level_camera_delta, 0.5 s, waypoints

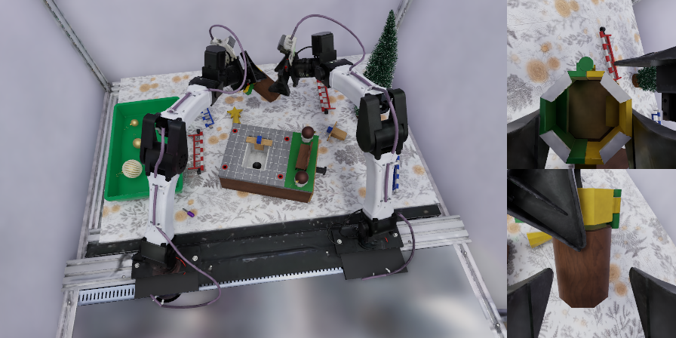R 56 713 715, -90 34 29, 27 -9 96, 84. L -7 722 722, 64 38 67, 67 -70 -25, 67. Camera 881, -2 89 46, 100 2 0

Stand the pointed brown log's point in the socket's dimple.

R616471438477512452497 L500489478506511505460
